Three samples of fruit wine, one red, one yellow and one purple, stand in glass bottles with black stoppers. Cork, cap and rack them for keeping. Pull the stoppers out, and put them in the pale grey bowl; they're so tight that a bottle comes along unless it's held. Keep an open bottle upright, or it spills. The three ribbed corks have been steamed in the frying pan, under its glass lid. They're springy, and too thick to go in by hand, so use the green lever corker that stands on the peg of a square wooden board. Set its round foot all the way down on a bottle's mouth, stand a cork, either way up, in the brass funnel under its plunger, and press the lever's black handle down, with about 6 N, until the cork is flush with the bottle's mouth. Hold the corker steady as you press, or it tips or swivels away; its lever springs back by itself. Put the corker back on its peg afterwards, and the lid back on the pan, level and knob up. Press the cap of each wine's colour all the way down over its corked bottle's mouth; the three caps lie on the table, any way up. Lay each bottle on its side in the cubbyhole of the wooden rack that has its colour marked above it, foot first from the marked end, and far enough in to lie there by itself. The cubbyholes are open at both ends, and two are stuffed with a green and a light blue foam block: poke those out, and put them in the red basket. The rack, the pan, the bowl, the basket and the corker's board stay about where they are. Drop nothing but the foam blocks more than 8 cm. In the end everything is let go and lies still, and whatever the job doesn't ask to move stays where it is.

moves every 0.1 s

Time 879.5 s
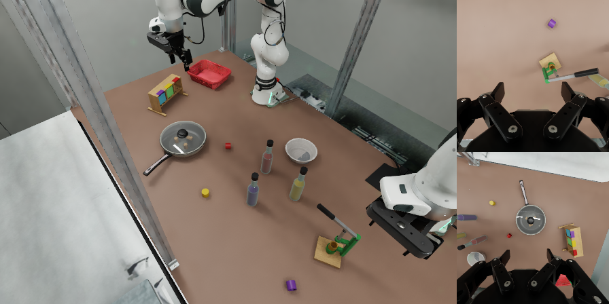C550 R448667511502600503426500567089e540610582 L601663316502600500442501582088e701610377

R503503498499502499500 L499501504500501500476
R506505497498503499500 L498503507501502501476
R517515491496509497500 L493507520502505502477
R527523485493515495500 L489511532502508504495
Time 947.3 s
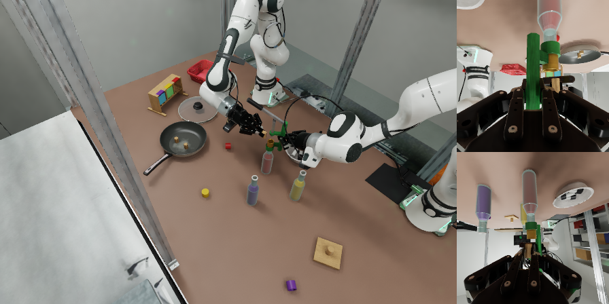C550 R542714456577526442561496579016e535615570 L559713453449551569420502440021e687614396

R497505489496507502490 L501503501
R493504489496507502490 L501503501
R491503490497507502490 L501503501
R491503490497507502490 L501503500
R491503490497507502490 L501503500
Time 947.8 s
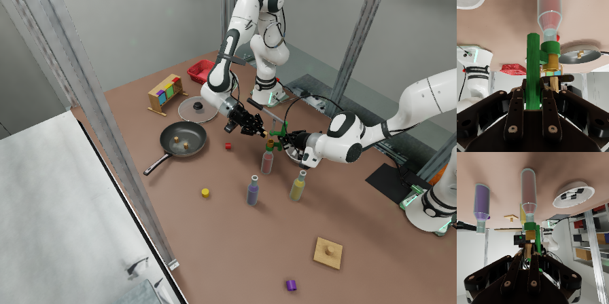C550 R543715456577526442561497579016e536615570 L559713454449551569420502440021e687614396

R491503490497507502490 L501503500
R493502491497505502490 L501503501
R496501494498503501490 L501503501
R498500496 L501503501
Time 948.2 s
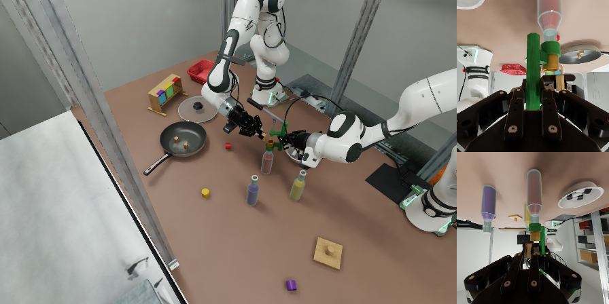C550 R541716454574526438565500576016e536615570 L559713454449551569420502440021e687614396

R499500498 L501503500
L501503500
L501503500
L501503501
R501501499 L501503501
R503501498 L501503500
R504501497 L501503500
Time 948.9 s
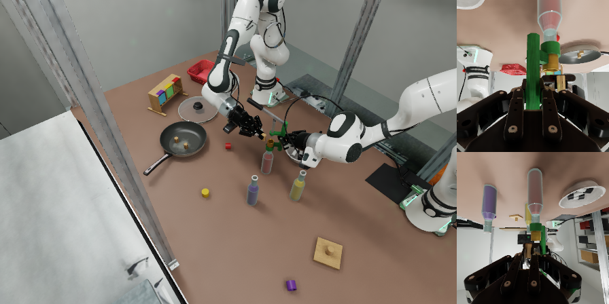C550 R541715453573526437565500576016e536615570 L559713454449551569420502440021e687614396

R505501497 L501503500
R503502498 L501503501
R502502499 L501503501
L501503500
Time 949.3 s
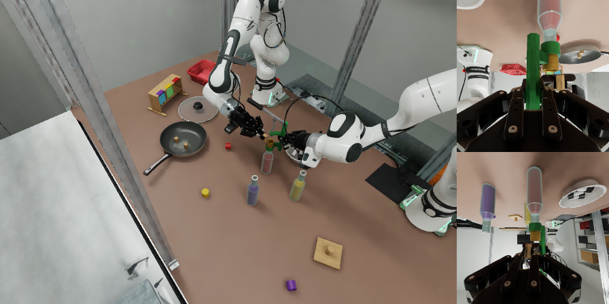C550 R543716453574526437565500576016e536615569 L559713454449551569420502440021e687614396

L501503500
R501501499500499500490 L501503500
R502501499 L501503500
R506501499500498500490 L501503500
R509500498 L501503500
R512500498500497500490 L501503500
R513500498500497500490 L501503500
